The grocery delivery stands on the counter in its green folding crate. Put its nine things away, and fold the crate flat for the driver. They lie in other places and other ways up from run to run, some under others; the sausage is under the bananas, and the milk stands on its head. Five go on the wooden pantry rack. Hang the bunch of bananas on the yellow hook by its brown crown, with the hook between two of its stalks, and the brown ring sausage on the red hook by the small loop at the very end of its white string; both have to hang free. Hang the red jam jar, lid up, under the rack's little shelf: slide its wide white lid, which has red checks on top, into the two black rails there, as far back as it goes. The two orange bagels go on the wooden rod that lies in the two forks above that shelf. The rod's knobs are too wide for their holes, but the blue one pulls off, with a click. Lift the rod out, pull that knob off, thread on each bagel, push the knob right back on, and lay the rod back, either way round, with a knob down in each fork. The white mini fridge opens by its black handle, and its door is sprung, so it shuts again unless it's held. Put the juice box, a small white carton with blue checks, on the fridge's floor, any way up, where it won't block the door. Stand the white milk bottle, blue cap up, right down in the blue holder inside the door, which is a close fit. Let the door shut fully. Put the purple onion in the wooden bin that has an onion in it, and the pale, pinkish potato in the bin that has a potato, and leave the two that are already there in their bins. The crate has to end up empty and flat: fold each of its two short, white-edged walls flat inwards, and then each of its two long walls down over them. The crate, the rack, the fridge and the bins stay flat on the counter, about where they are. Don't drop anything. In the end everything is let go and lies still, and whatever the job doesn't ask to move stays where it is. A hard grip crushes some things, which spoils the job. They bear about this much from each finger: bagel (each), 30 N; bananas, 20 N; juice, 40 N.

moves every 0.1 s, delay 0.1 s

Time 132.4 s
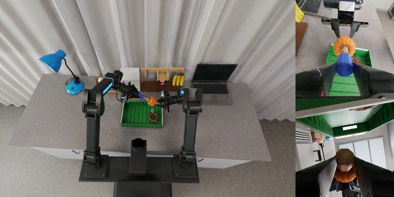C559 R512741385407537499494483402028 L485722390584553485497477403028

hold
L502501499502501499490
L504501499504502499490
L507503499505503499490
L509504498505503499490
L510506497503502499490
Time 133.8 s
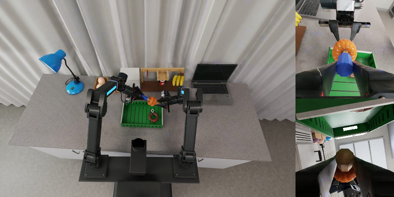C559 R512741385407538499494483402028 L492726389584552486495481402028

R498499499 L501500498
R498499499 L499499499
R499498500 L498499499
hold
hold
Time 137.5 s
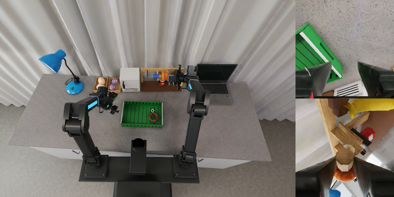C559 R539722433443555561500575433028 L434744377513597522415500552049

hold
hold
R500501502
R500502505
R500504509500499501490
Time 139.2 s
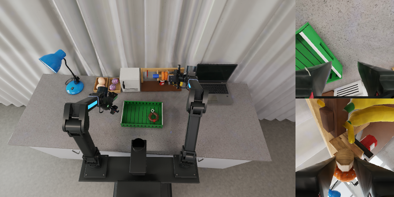C559 R539727438441553561500576434036 L434744377513597522415500552049

R500505498
R501505499
R501504499
R500503499
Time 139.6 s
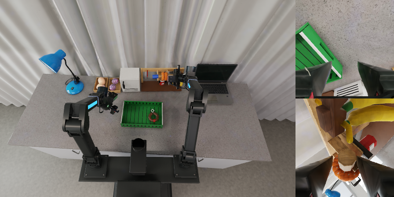C559 R539728438441553561500575434044 L434744377513597522415500552049

hold
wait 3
R503497496
R506495493
R513484484498501501500
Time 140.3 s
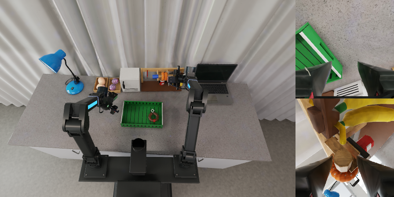C559 R539729437441554560501574433044 L434744377513597522415500552049

R519473476496502502500
R508474466481510507486
R492481460467518511486
R476493454456526511491
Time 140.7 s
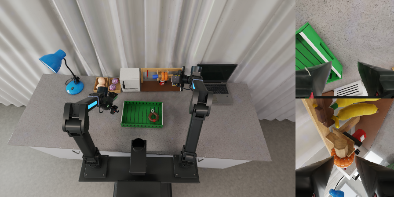C559 R544722427444561556492563423036 L434744377513597522415500552049

R471501451451531509500
R472511449452536504500
R475516450454538499500
R476523451459540492500
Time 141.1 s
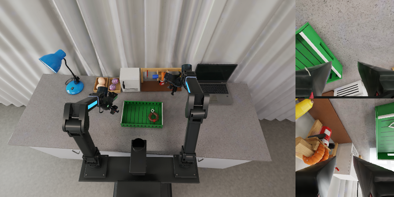C559 R533724409457584531456511411031 L434744377513597522415500552049

R476529451463540488500
R476538452470540482500
R477545453474541478500
R478555454481540474500
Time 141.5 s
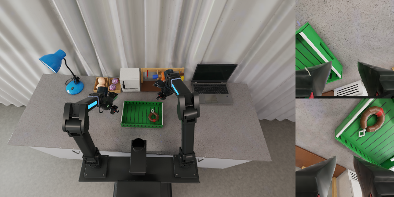C559 R523736390484599504420490441031 L434744377513597522415500552049

R479559455487538471500
R484547468494530475500
R490534478500522481500
R499515493503513489500
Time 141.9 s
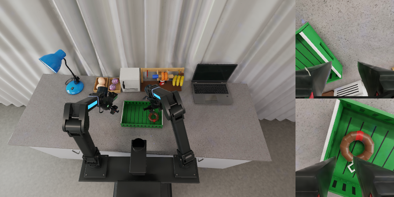C559 R513757373515598487404512476031 L434744377513597522415500552049

R503504500502507495500
R504498503502503498500
R503497503
R502498503
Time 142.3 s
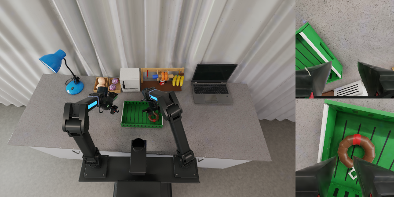C559 R513760372520597487403518484031 L434744377513597522415500552049

R502498503
R502498502
R501498502
R500498501
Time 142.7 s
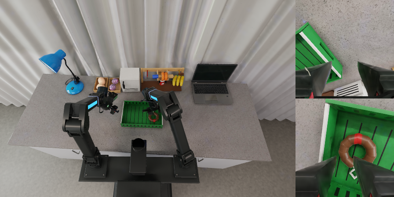C559 R514760372521597488403519484031 L434744377513597522415500552049

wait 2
R502505500500501500500
R503511498
R505520497500502500500
R506526495
R505521496
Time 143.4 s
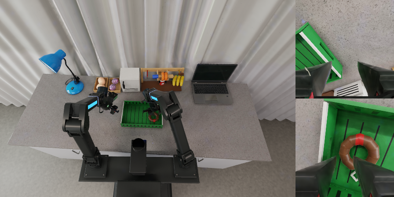C559 R515763372521597489403520486031 L434744377513597522415500552049

R502512498
R500506499
R501505498
R501504498
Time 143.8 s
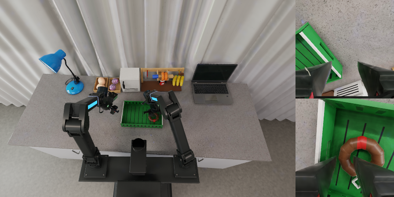C559 R516767372521597489403519487031 L434744377513597522415500552049

R501504497
R501504497499500500469
R501504498499500500469
R500503498499500500477
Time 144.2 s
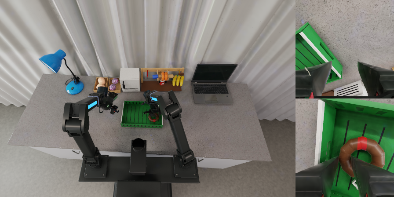C559 R516767372521597489403519487023 L434744377513597522415500552049

R500503498499500500477
R500503498499500500477
R500503499
R500502499
R500502498
R501502498
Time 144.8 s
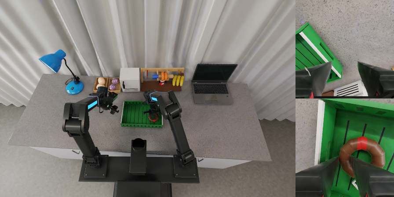C559 R516767372521597488403520487023 L434744377513597522415500552049

R501502498
R501502498
R501502498
R501502498
R501502498
R501502498
R501502498
R501502498
R501502498
R501497498
R501492498
R500474498
R500456498
R499444505503500502490
R497444510507499503490
R496459521515497506490
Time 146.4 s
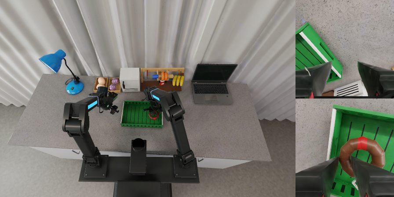C559 R516754372520597489403519488023 L434744377513597522415500552049

R494472531522495508490
R492481540528494509490
R491482546532494510490
R489481549534494510490
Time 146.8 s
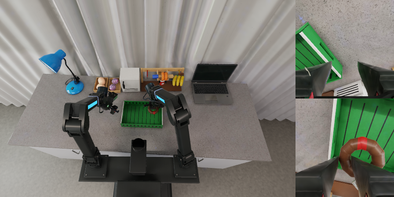C559 R514746381511599514402512487023 L434744377513597522415500552049

R489480551535495510490
R489479551535495509490
R489477551536496508490
R489475550536497507490
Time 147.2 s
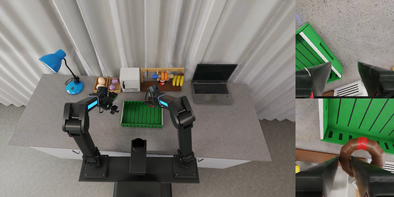C559 R511745395498587549401506484023 L434744377513597522415500552049

R489474550537497507490
R490477549537498507490
R490477548537498507490
R490475546537499506490
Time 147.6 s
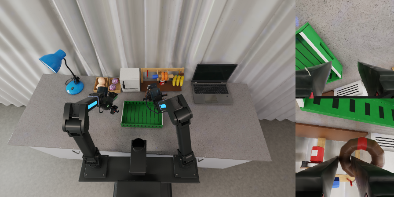C559 R508743411489561578402505483023 L434744377513597522415500552049

R491473544537500506490
R493474542529501505490
R496475540522501504490
R498478531514500503490
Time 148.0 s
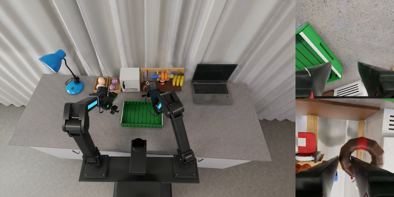C559 R505742425486531594401505484023 L434744377513597522415500552049

R499483522508500501490
R498486512505499501490
R498487506504499501490
R497489503503499501490
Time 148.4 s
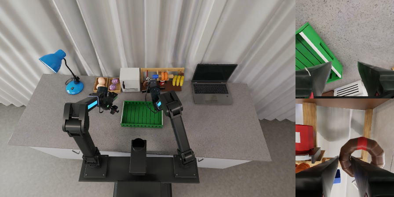C559 R506740432488524596401505486023 L434744377513597522415500552049

R497488503504500501490
R497488503504500501490
R498487503504500501490
R498489503503499501490
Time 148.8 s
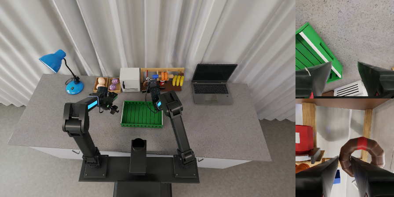C559 R506740432487524596401505486023 L434744377513597522415500552049

R498492502
R499493501
R500494501
R500496501
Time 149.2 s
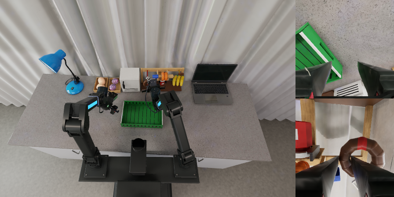C559 R506739433487522597401505486023 L434744377513597522415500552049

hold
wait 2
R500501502
R500503503500501500490
R500506506500502500490
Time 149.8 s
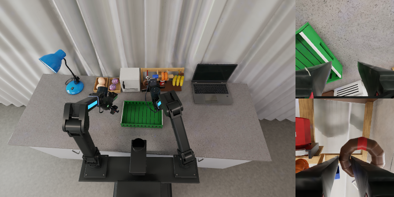C559 R505737433487521597401505485023 L434744377513597522415500552049

R501512508499503500490
R501516507498503500490
R502517506498503500490
R503518506497502500490
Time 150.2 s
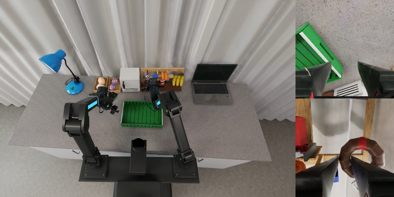C559 R505738436488518598401504487023 L434744377513597522415500552049

R502518505497501500490
R501514506
R502512507
R502510506
